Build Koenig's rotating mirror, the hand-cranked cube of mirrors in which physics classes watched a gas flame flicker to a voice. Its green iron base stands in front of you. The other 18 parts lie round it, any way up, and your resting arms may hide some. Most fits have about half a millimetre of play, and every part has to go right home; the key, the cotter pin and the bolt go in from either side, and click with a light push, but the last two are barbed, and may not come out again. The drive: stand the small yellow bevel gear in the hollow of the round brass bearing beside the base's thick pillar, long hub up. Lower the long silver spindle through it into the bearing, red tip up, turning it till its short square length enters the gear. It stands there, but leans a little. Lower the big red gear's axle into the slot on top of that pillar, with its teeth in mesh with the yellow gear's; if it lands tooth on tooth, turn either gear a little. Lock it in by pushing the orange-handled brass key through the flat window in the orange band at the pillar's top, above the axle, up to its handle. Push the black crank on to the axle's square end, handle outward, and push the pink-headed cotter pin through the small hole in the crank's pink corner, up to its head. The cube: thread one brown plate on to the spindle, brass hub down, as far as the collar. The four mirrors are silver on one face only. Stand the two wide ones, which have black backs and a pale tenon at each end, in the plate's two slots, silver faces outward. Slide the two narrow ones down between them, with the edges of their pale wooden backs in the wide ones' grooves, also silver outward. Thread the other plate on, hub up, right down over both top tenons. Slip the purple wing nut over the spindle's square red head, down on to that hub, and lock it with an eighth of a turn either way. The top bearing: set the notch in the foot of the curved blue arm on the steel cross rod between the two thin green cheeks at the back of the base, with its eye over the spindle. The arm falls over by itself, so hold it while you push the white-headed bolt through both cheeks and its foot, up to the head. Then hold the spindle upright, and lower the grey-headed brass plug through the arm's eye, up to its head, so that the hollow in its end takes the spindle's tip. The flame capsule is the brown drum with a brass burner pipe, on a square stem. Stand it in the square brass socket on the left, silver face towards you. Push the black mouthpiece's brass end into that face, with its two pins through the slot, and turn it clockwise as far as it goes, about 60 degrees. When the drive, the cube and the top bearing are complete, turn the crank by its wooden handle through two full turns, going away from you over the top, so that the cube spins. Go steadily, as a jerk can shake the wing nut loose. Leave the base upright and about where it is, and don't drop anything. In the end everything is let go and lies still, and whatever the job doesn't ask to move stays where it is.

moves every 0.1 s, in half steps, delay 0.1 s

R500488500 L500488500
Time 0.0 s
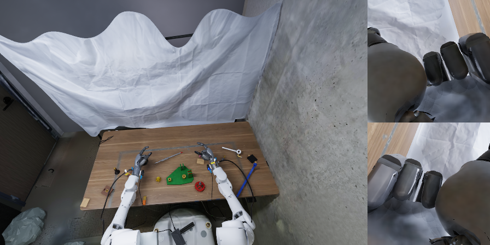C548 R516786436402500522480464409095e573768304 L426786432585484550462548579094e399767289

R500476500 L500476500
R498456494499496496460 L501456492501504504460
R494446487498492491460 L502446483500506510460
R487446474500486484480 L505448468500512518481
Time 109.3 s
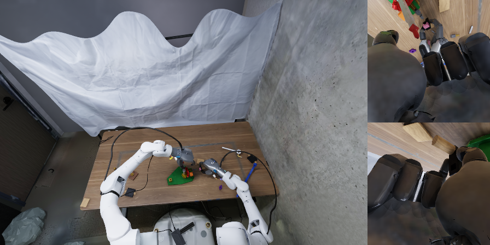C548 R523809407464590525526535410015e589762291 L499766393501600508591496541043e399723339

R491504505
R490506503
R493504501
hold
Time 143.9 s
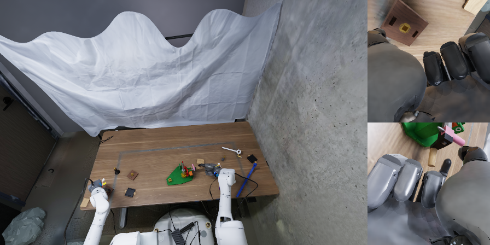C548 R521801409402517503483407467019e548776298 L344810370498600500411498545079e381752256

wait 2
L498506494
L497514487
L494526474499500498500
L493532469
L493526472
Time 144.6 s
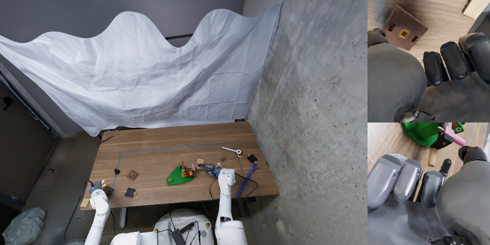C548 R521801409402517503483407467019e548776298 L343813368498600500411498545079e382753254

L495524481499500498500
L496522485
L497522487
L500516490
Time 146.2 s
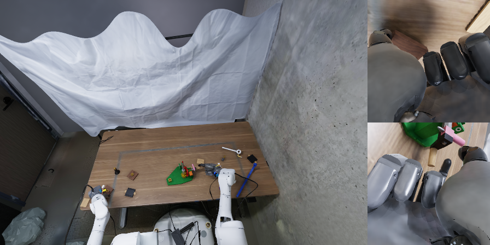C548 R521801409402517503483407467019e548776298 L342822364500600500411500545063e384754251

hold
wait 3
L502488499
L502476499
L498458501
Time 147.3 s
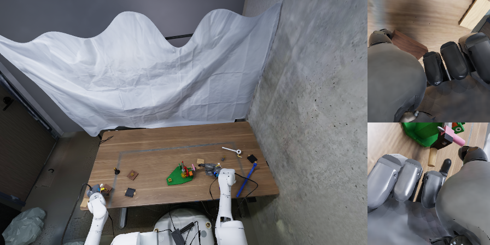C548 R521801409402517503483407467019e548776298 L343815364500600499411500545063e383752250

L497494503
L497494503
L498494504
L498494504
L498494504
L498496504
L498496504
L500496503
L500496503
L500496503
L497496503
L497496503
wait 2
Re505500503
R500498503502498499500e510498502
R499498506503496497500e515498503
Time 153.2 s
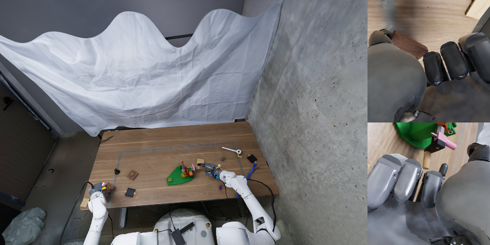C548 R520796407401512508485410460042e596755291 L349811366500600500416500554063e382750249

R491474464516510513500 L554474510498524501490
R490466462519510513500 L560472513500526500490
R489466458517510515500 L563470514500526500490
R489468458517510515500 L561472515500526500490
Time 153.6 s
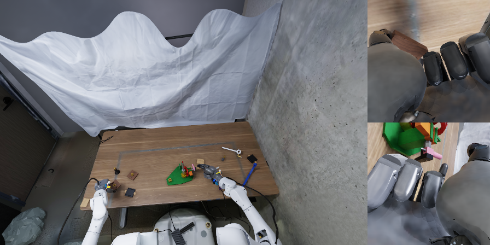C548 R518789401401502517489414449042e595757277 L360805369499600500427500568063e380747247

R488466460520512515500 L564470515500528500490
R488466460517510515500 L560470513500526500490
R487466459517510515500 L560470513500526500490
R488464460520512515500 L564470515500528500490
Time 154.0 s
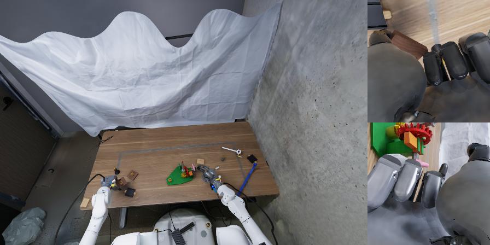C548 R517782394403491524493421439042e591759264 L372799373500600500440500580063e377744248

R486466460518510516500 L561470515498528501490
R486466460515510516500 L561468518501528502490
R488464463517512515500 L562466519501528502490
R487464464517510515500 L561468518501526502490
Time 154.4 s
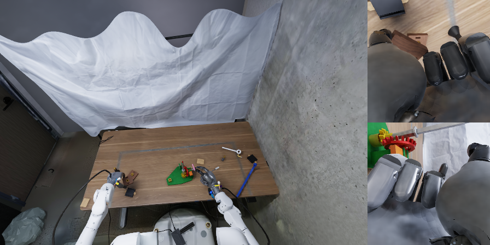C548 R515775387407478529494430429042e585761253 L385794376500600500457500590063e374741251

R487466464518510516500 L562468519501526502490
R488464463518512516500 L566470518500528500490
R489470465517512515500 L564470518500528500490
R491470466517510515500 L561468518500528500490
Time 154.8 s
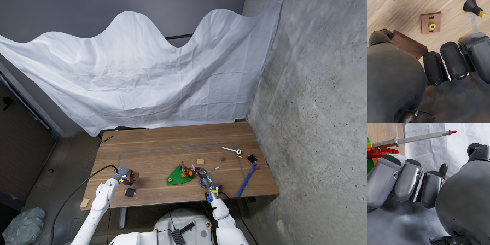C548 R512767381412465532495440420042e577762245 L398787379500600501475499597063e371738256

R490470469517510515500 L564470518500528500490
R492472471516510513500 L559470519501526502490
R494480479510508510500 L559470519501526502490
R496488485506506508500 L562470519501528502490
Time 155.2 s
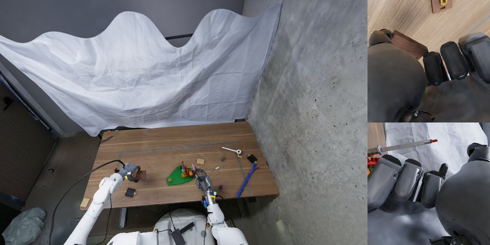C548 R511760375417454533494450414042e570764241 L410781383500600501494499600063e368735264

R497490490505504506500 L559470519501526502490
R498494494 L559470519500526500490
L563468521500528500490
L560470520503528500490e505508560
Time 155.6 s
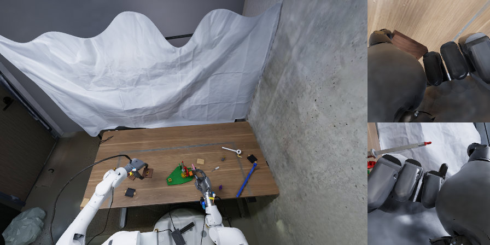C548 R510759373420450533493452412042e567764239 L422776386500600501513499599063e366731275

L560468520503526500490e510520564
L565468522502526499490
L565466522502528499490
L565466522500528500490
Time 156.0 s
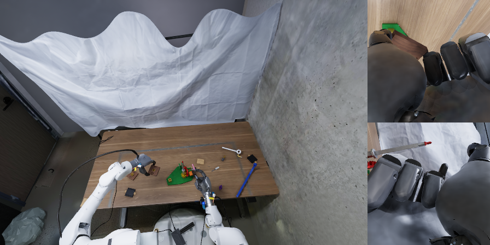C548 R510759373420450533493452412042e567764239 L434770389500600502531498595063e368732287

L567466523500528500490
L567466523502526499490
L566466521502528499490
L568466520502528499490
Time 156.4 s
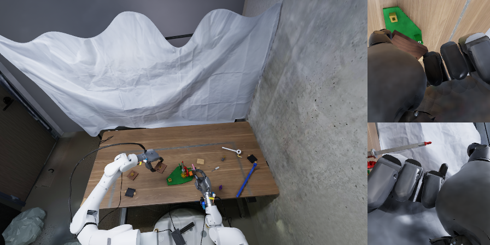C548 R510759373420450533493452412042e567764239 L446764393500600502549498587063e373734301

L566466521502526499490
L566466521500528500490
L568468520501530502490
L566468521503526500490
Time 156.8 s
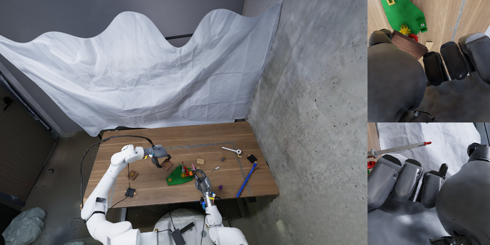C548 R510759373420450533493452412042e567764239 L459758396501600502565498576063e380733316

L565468519500526500490
L566468518500528500490e545454571
L565468519500528500490e546448569
L556472519501524502490
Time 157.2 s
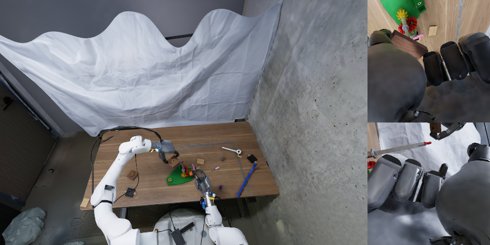C548 R510759373420450533493452412042e567764239 L472752400502600502578497563063e389728330

L552478517501522502490
L544482513498518501490
L536486509498514501490
L525490508500510500490
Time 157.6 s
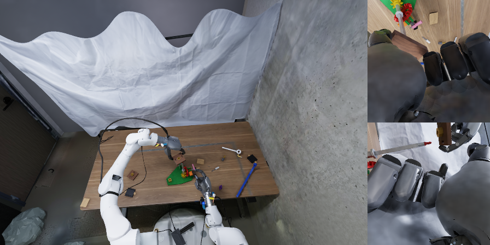C548 R510759373420450533493452412042e567764239 L481747403502600502586497551063e398721339

L522498505500508500490e517474517
L519504505500508500490e514476514
L515506503500508503490
L515506503500506503490
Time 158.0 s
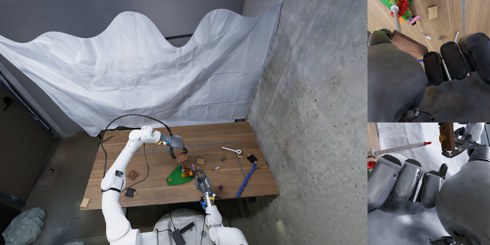C548 R510759373420450533493452412042e567764239 L485746404502600503589497546063e402717343

L515504503
L508510501
L503516500500502500490
L502514499
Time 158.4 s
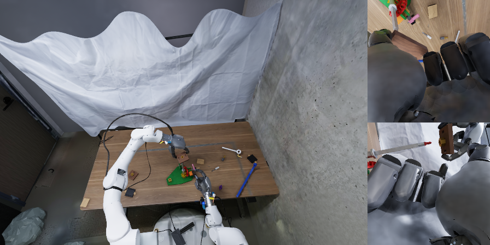C548 R510759373420450533493452412042e567764239 L487747405502600503590497544063e404716344

L503510497
L503504497
L503504497
L503504497
L503504497
L503504497
L502504499
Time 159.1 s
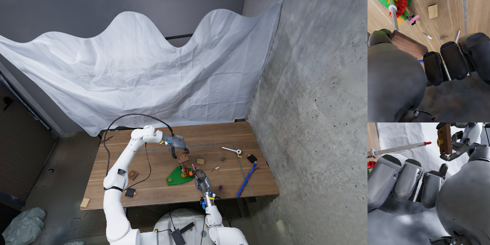C548 R510759373420450533493452412042e567764239 L487748405502600503590497544063e405716344

L502504499
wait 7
L499502498
L496506495503500500490
L495510497
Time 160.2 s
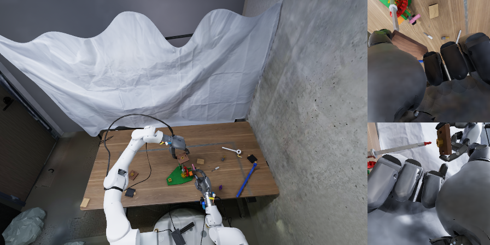C548 R510759373420450533493452412042e567764239 L487749404502600503590497543063e405717344

L495512497
L497512500
L498512501
L498508501
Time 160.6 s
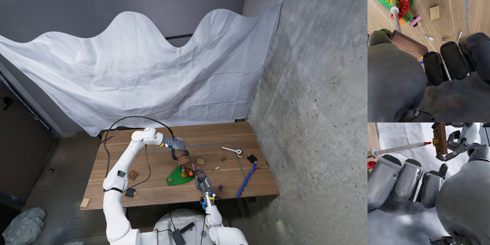C548 R510759373420450533493452412042e567764239 L487752403501600504590497543063e404719343

L498506501
L498506501
L498508501
L498510501
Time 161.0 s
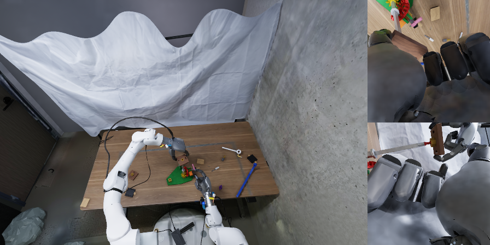C548 R510759373420450533493452412042e567764239 L487754403501600504590497543063e404720343

L498512501
L498514501
L498512501
L498512501
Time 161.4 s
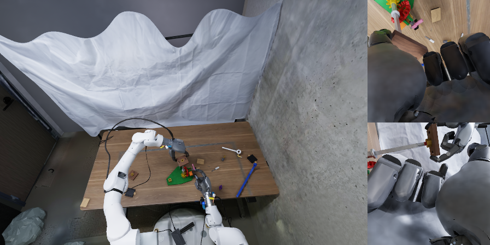C548 R510759373420450533493452412042e567764239 L486756404501600504590497543063e404721342

L501512502
L501514502
L500512500
L498510501
